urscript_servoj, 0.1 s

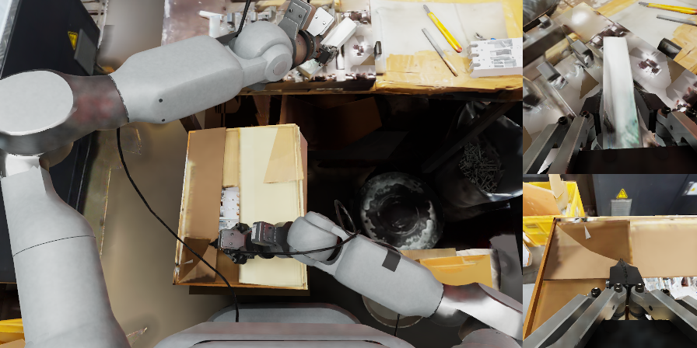R joints -48 61 -31 111 7 -36 -30, 240 172 -98, 5 76 -65, 100 -7 0, 0. L joints -33 -72 80 -79 -112 25 -18, 669 -105 88, 52 -45 -73, -65 -76 0, 34. Camera 134 4 846, 29 5 -96, 1 -100 -5
servoj([-0.8442, 1.0586, -0.5458, 1.9298, 0.1267, -0.6350, -0.5237]) # right
rq_move(255) # right
servoj([-0.5790, -1.2530, 1.4031, -1.3759, -1.9478, 0.4279, -0.3123]) # left
rq_move(168) # left

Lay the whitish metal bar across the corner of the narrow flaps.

servoj([-0.6223, -1.1612, 1.4042, -1.4669, -1.9090, 0.4304, -0.2602]) # left
rq_move(255) # left
